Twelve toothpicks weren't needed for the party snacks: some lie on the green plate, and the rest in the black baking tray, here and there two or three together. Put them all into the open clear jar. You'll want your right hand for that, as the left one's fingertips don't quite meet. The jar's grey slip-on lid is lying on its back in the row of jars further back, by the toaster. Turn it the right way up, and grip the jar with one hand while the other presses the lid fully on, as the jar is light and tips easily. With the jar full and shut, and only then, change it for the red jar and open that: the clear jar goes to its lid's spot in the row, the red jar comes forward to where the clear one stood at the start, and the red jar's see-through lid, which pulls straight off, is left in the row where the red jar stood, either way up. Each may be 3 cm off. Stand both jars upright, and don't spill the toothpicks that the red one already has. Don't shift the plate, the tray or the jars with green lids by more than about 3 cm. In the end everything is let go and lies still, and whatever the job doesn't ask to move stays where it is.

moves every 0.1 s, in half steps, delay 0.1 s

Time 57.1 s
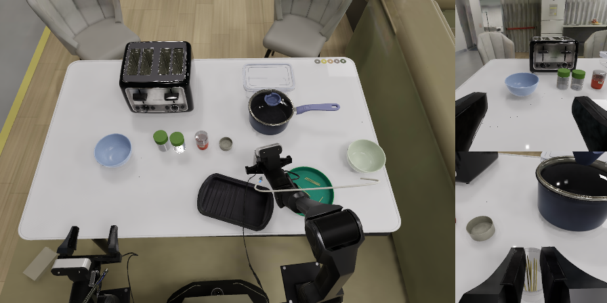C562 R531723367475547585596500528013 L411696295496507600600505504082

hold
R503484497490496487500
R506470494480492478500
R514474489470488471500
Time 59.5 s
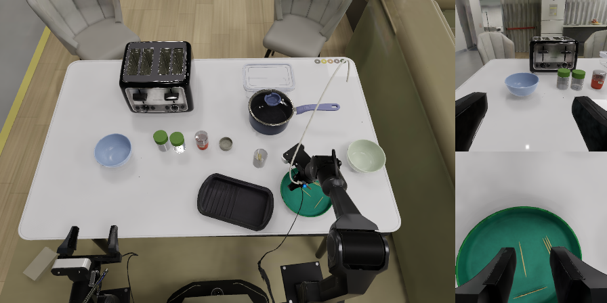C562 R566727343500597524579486560032 L411696295496507600600505504082

R511536460465494499500
R511536460463494500500
R509538459462494502500
R512538456460492500500
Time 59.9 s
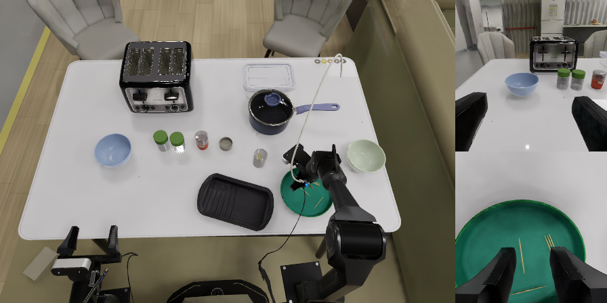C562 R567730342500599516576490564032 L411696295496507600600505504082

R511534455462492502500
R507528456467496502500
R504522459472498500500
R501520459475500500500
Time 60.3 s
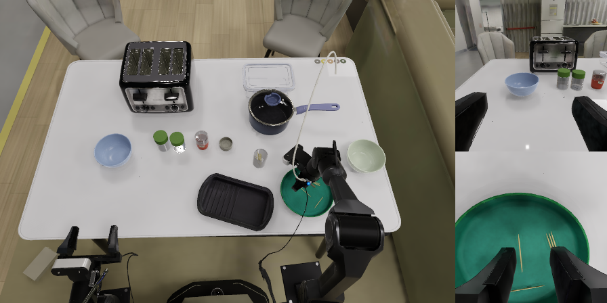C562 R568732342499600509574494567032 L411696295496507600600505504082

R501518459476500502500
R501518459476502502500
R501516462479500502500
R501510470483500500500
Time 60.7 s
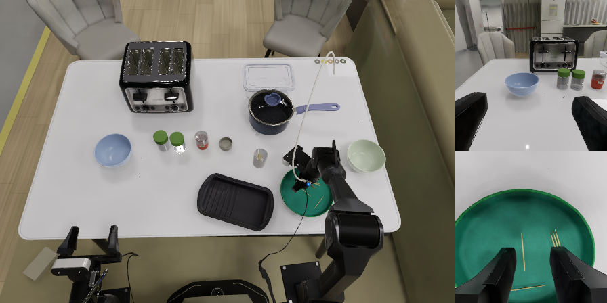C562 R568734340499600505574497568032 L411696295496507600600505504082

R501504479489500500500
R501502487493500501500
R501502493
hold
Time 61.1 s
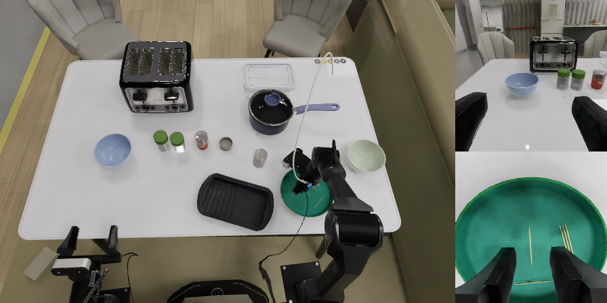C562 R568734337499600500574501567032 L411696295496507600600505504082

hold
hold
R493514504500494500482
R487530510500490500482
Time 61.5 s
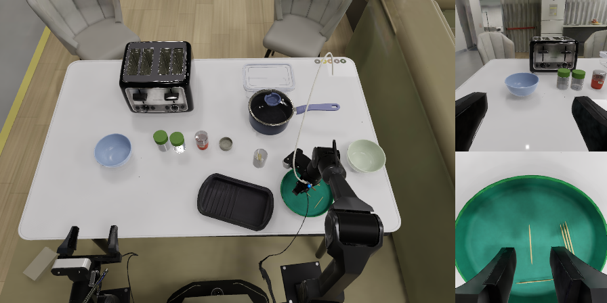C562 R569735337498600499574502568027 L411696295496507600600505504082

R487536513500490500491
R489538511503494500500
R492530509
R493524504
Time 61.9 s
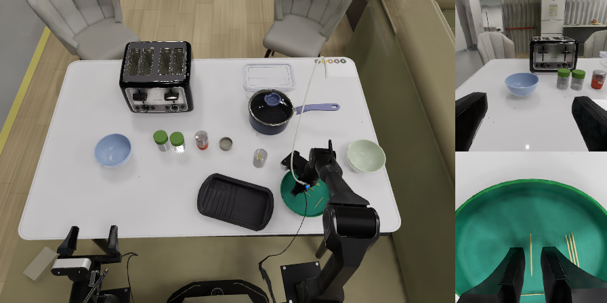C562 R568739338498600497571503570014 L411696295496507600600505504082

R494520500
R494516497
R494510497
R494506497
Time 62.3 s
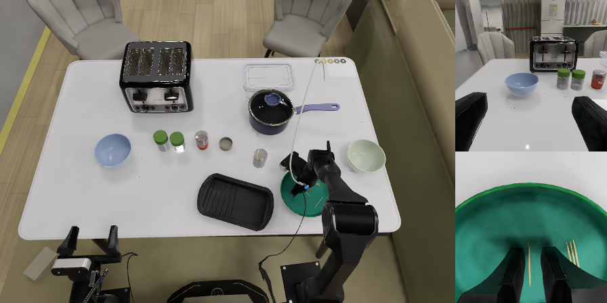C562 R568742339498600498571502570014 L411696295496507600600505504082

R494506497
R494506497
R494506497500498500486
R496504499500500500486
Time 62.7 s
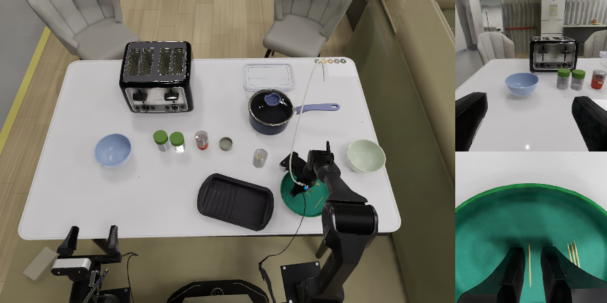C562 R568742339499600499571502570008 L411696295496507600600505504082

R497502497
R497502497
R499502496
R499502496
R499502496
R499502496
R499498499
R499492499
R499482499
R499472501
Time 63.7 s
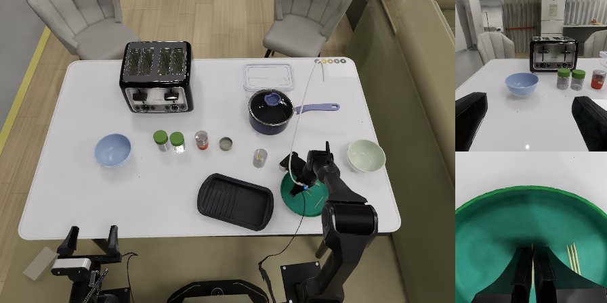C562 R567742339499600499571502571001 L411696295496507600600505504082

R496454504514508500499
R492438511528518500499
R485430521538524501499
R478432531544524504499
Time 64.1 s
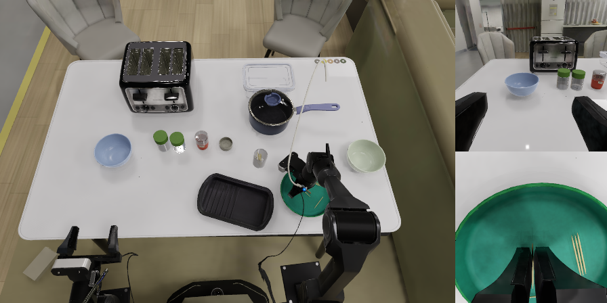C562 R566739337499600501573500569001 L411696295496507600600505504082

R471436536547522507499
R465440539548520508500
R461442543548518511499
R458442546548518514500
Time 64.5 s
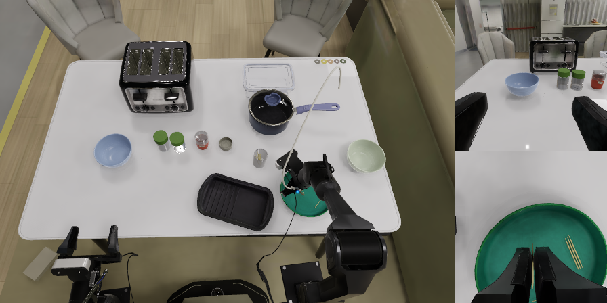C562 R559731339498597524581488557001 L411696295496507600600505504082

R457444550548518516499
R455444551548516519499
R453442554551516522499
R451440556551516525499
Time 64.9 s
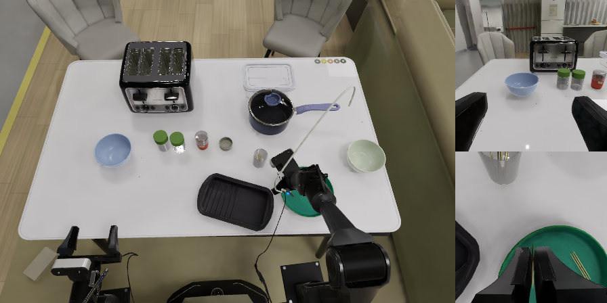C562 R552727342493591542587484547001 L411696295496507600600505504082

R450438557551514528499
R451436559551512528499
R467442551541510521499
R469442548540510522499
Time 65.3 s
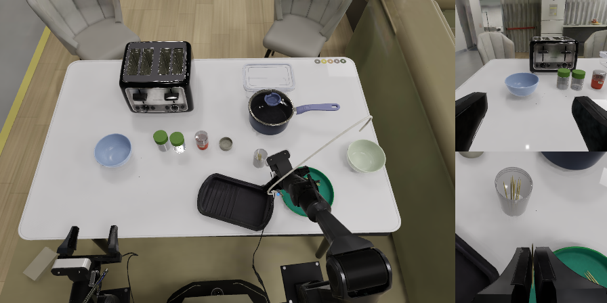C562 R544724346488582556591487539001 L411696295496507600600505504082

R469440548538508521499
R469438548538506521499
R474440547536504518499
R479442544534506519499
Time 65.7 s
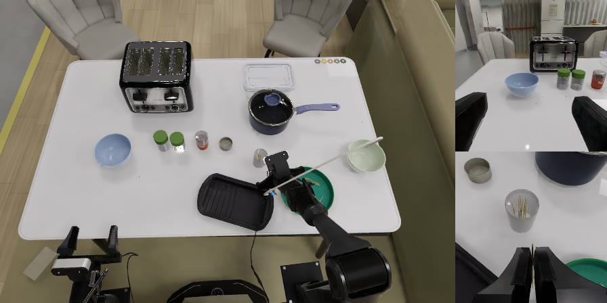C562 R539722348483573566594492534001 L411696295496507600600505504082

R481444543533506518499
R481444543533506518499
R481444543533506518499
R482446541533506518499
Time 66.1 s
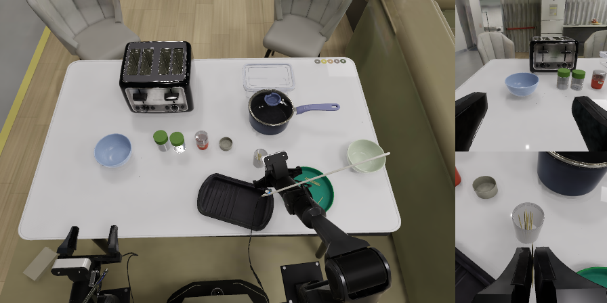C562 R536720350479567571595496531001 L411696295496507600600505504082

R486450540530506518499
R491454538526504514499
R495456537521504510499
R496456535521502504499
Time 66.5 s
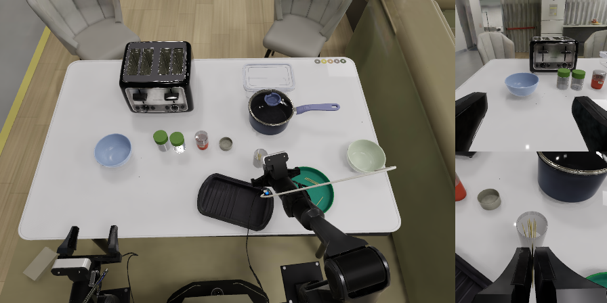C562 R534719351478563575596500528001 L411696295496507600600505504082

R496456533521500504499
R498456534521500504499
R498456534521502504499
R496460530518500504499
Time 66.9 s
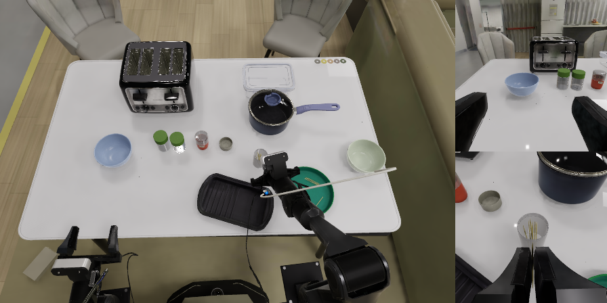C562 R534718351477562575596501529001 L411696295496507600600505504082

R497466525516500504499
R499478518510502504499
R502488510
R501494504
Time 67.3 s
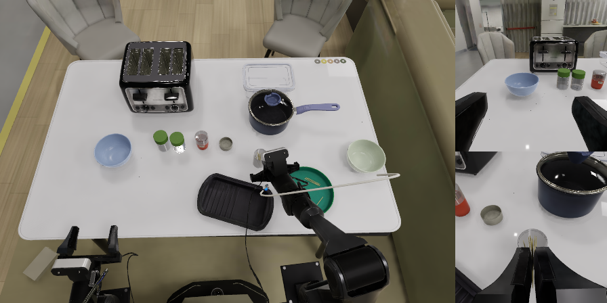C562 R533714355476556580596500529001 L411696295496507600600505504082

hold
hold
hold
R500492520504500501499
R498486537507500501499
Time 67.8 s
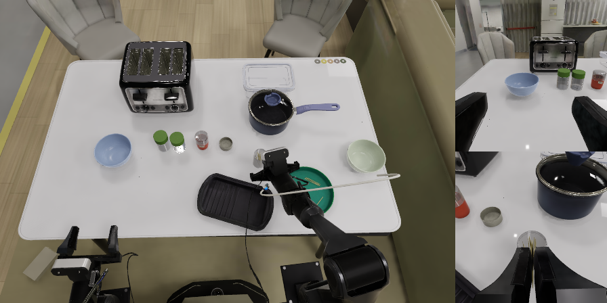C562 R533714355476555580596500528001 L411696295496507600600505504082

R494482555511502503499
R488484564511500503499
R488492555513500504499
R489500543513502504499
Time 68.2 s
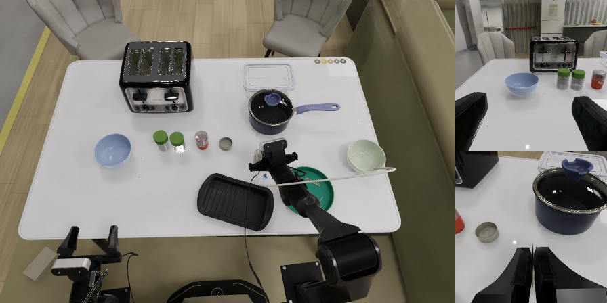C562 R532712365476551583596500527001 L411696295496507600600505504082

R492514523509500503499
R494524509507500501499
R496530499
R497536492
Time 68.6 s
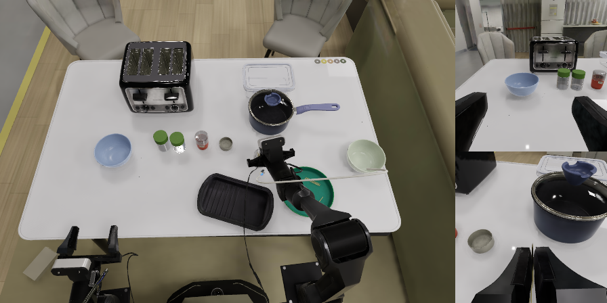C562 R532716370477547585596500527001 L411696295496507600600505504081

R498538484
R498536484
R497520486
R496508490
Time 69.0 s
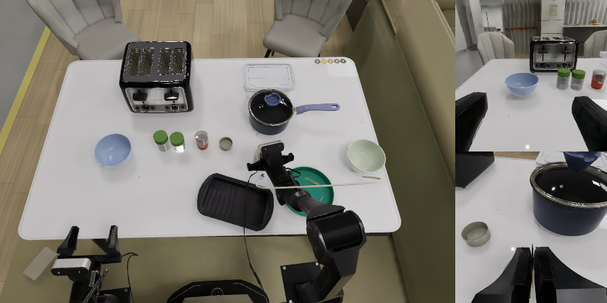C562 R532722369477546586596499526001 L411696295496507600600505504082

R496500490
R497498492
R496500490500498500514
R496500490500498500512
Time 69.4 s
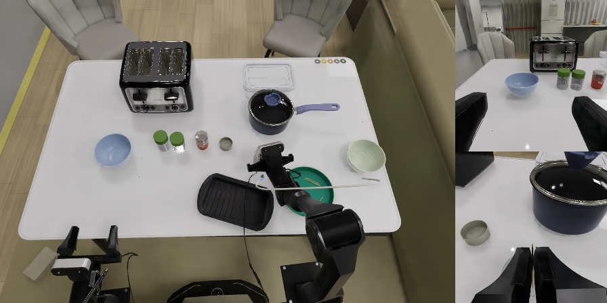C562 R532722369477546586596499526003 L411696295496507600600505504082

R496498493500498500508
R497496497
R497494497
R499494499
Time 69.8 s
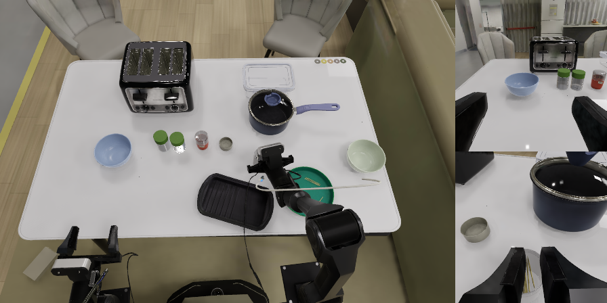C562 R532723368477547585596499526013 L411696295496507600600505504082

R499494499
R499494501
R504482499491494486500
R507468496483490472500
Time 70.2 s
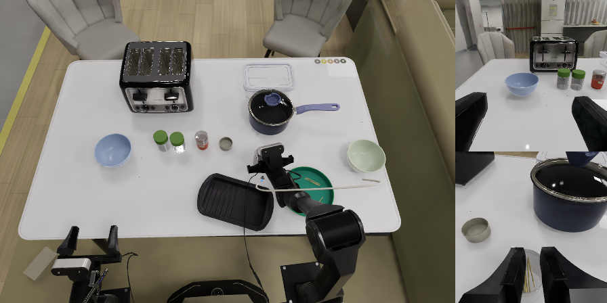C562 R532723367477547585596499527013 L411696295496507600600505504082

R517472491476486462500
R527482490474484458500
R546502484470488459506
R561514478468490461506
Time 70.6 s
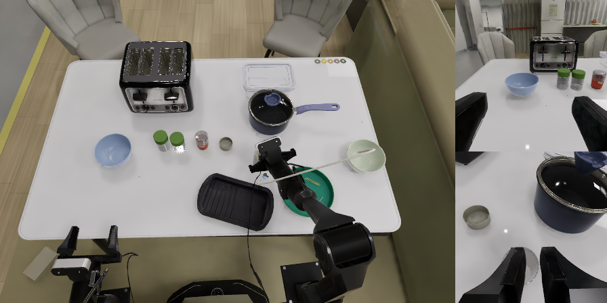C562 R534718365479560577592485536014 L411696295496507600600505504082

R569520472467490462507
R572524469466490464505
R573524468464488465508
R575524467464486468506
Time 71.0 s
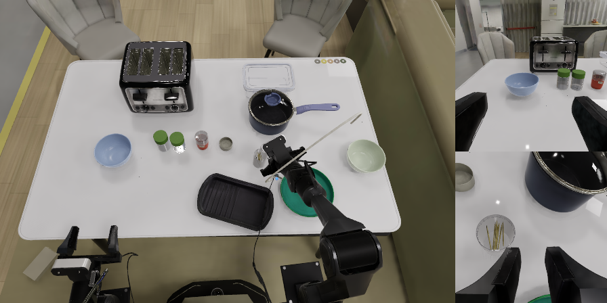C562 R543719362487573567586475544022 L411696295496507600600505504082

R575526464461486471508
R572526461460486475505
R570528460457486478507
R570530457456486479506
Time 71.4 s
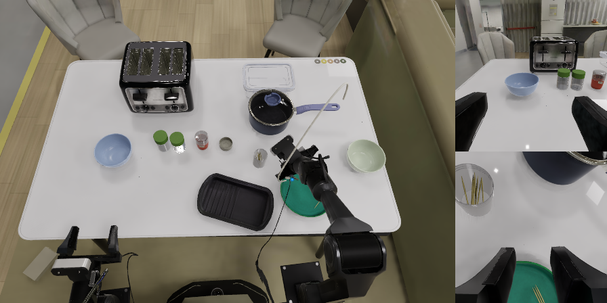C562 R556721357496584554577468555032 L411696295496507600600505504082

R562536457455484484506
R556544457450482485500
R546550458449478489500
R541552459448476491500
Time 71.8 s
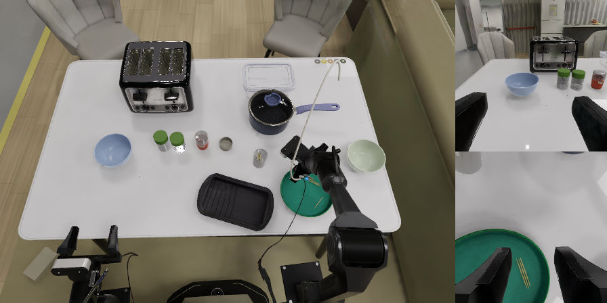C562 R566722354501592540568470567040 L411696295496507600600505504082

R525542463459482496500
R521542462460484498500
R517542463460484500500
R517544460460484500500
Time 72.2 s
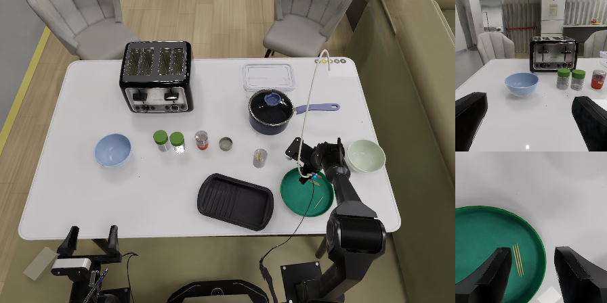C562 R572726352502597524558479579040 L411696295496507600600505504082

R511538460465488502500
R508534460466490503500
R507532462466488503500
R507532459465488505500
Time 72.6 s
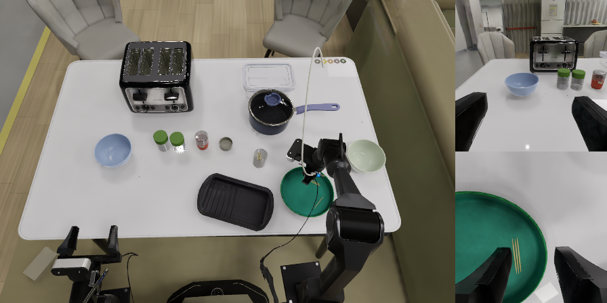C562 R574730352502599516551485585040 L411696295496507600600505504082

R505532458465488505500
R507532456465488505500
R502526458468492505500
R500520458473496505500
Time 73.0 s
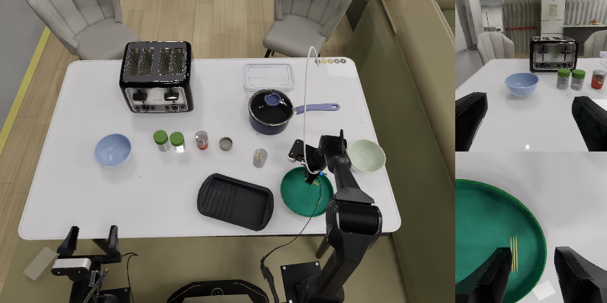C562 R576732352501600510545491589040 L411696295496507600600505504082

R497516458476498505500
R497514458476500505500
R497514458476500505500
R497514458477500506500
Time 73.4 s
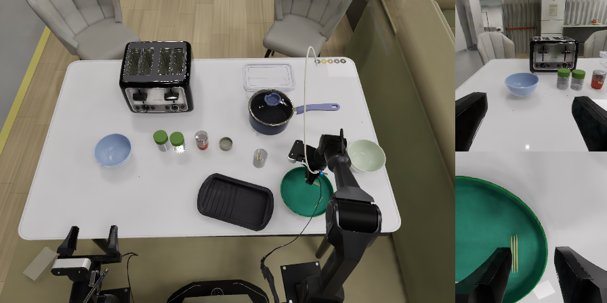C562 R576733351501600508544492589040 L411696295496507600600505504081

R497512463479500504500
R497508472484500504500
R494506480489500503500
R496502487494500503500
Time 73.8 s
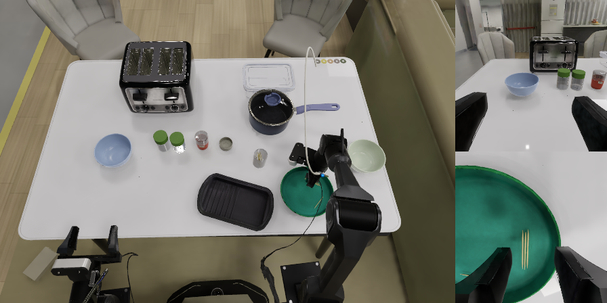C562 R576734348500600501544499590040 L411696295496507600600505504081

R497502494
hold
hold
hold
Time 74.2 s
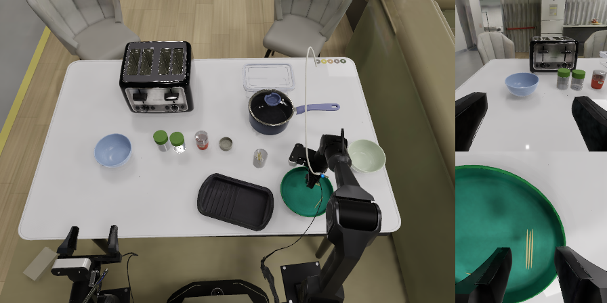C562 R575734347499600499544501590040 L411696295496507600600505504081

hold
R499502499500502500480
R499502499500506500480
R497504497500508500490
R497504497500510500500
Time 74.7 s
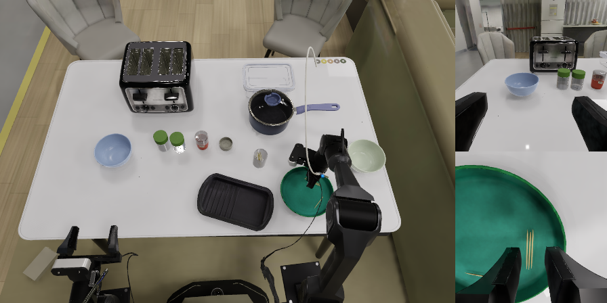C562 R575734347499600499545501590021 L411696295496507600600505504081

R497512497500508500500
R497520497
R496528499
R497532500
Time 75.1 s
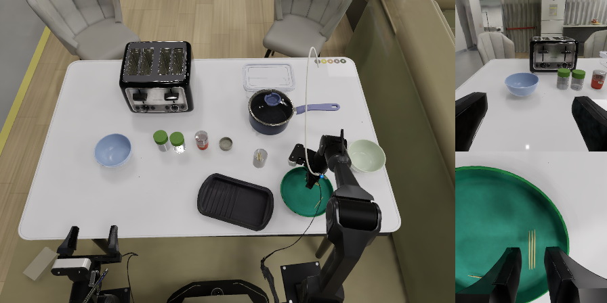C562 R575735346499600498548502588021 L411696295496507600600505504081

R499526501
R497522503
R497518500
R497518500
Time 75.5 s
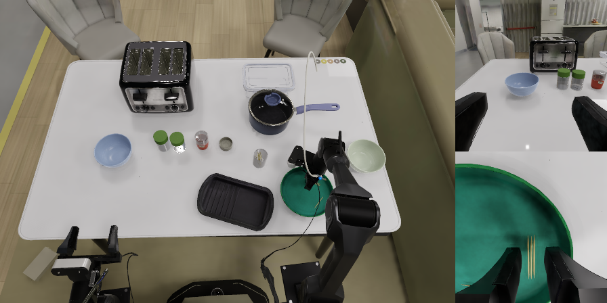C562 R575739346499600498548502588021 L411696295496507600600505504081

R497518500
R497520500
R497516500
R497514500
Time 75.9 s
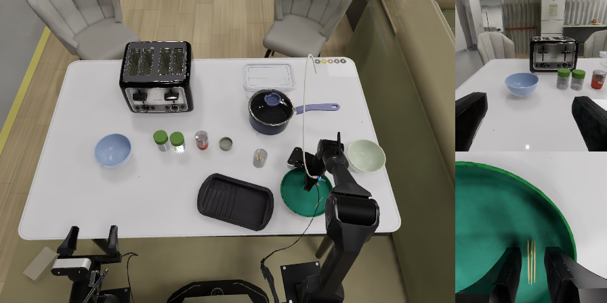C562 R575741346499600498548502588021 L411696295496507600600505504081

R497510500
R497506500
R497504500
R497504500
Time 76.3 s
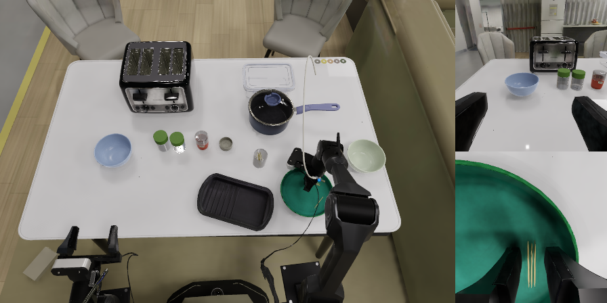C562 R575742346499600498548502588021 L411696295496507600600505504081

R497504500501502499479
R497502500500500500479
R497502497499500499493
R499502499499500499495
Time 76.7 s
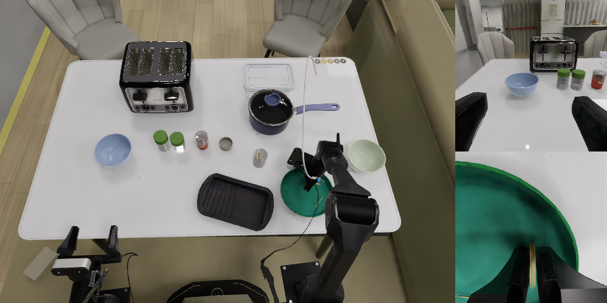C562 R575742346499600499549501587005 L411696295496507600600505504081

R499502499500500500495
R499502499500500500495
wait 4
R499496499
R500492500
R500482500
R499470501
R494454503511510500495
R490438507524522498495
R483430514534530500495
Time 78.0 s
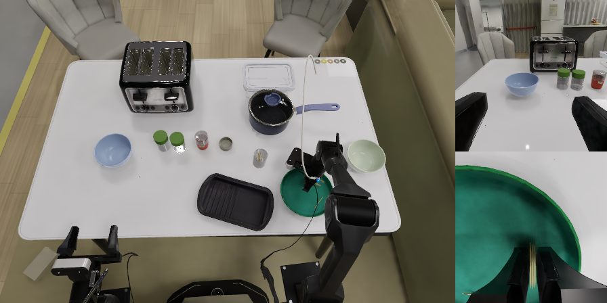C562 R574740345499600500551501586005 L411696295496507600600505504081

R475430520541532501495
R468436524541530504495
R464440526542528505495
R459444527544528509495
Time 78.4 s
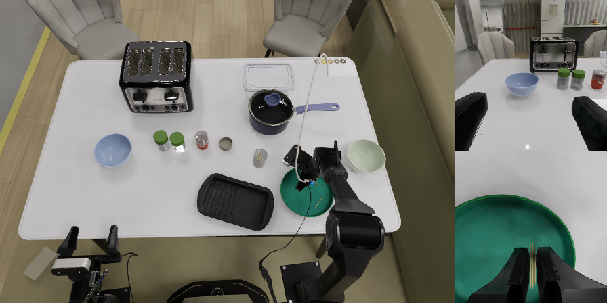C562 R569732345500599516565487575005 L411696295496507600600505504081

R457446530544526512495
R455448534545524516495
R452448537547524518495
R448448539547524521495
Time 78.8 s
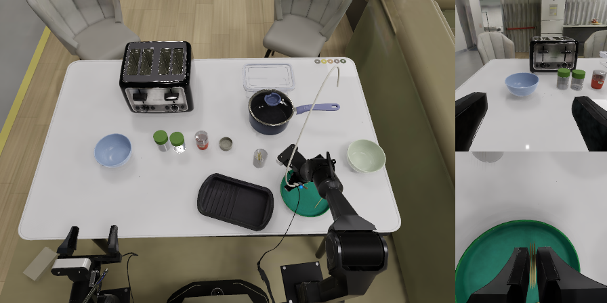C562 R561727346498594534575479563005 L411696295496507600600505504081

R447448540547524524495
R445448542547520526495
R447448543547518529495
R445444544547518532495
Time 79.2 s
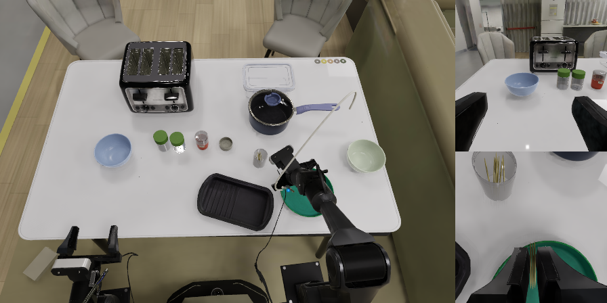C562 R551724347493586550585479549005 L411696295496507600600505504081

R445442544547518535495
R461446543538514526495
R467446543537510525495
R468446541536510524495
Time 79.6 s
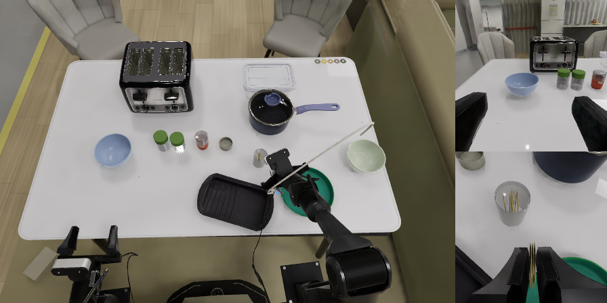C562 R544722349487578561590484540005 L411696295496507600600505504081

R468446541536510524495
R472446540533508521495
R478446540531508519495
R482448538529508519495
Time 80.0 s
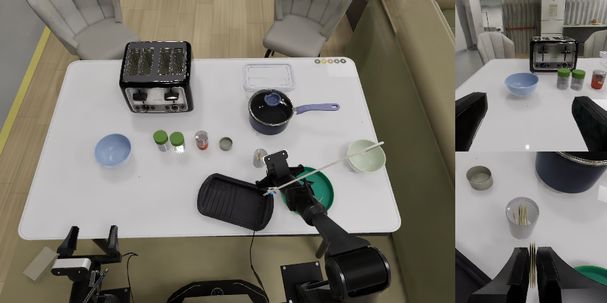C562 R539721350482571568593490535005 L411696295496507600600505504081

R482448538530508521495
R481448537531506519495
R479448536530504518495
R482450536528504517495
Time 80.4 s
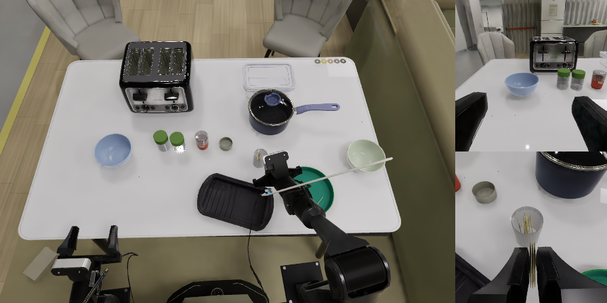C562 R536719351479565573596498529005 L411696295496507600600505504081

R488452535526502511495
R492456534524500507495
R495458534521500504495
R495458534521500504495
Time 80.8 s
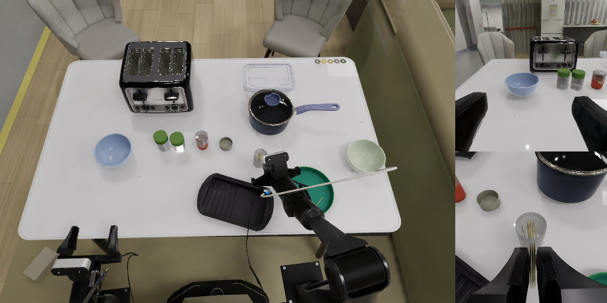C562 R535718351478562575596501528005 L411696295496507600600505504081

R495458534521500504495
R496462530518500504495
R496470524514500503495
R496478516510500501495
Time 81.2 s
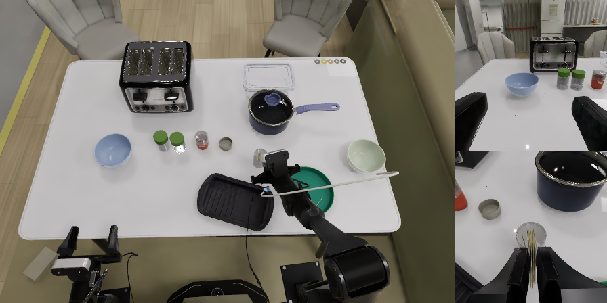C562 R534716354477558578596500528005 L411696295496507600600505504081

R499488510
R501494504
hold
hold
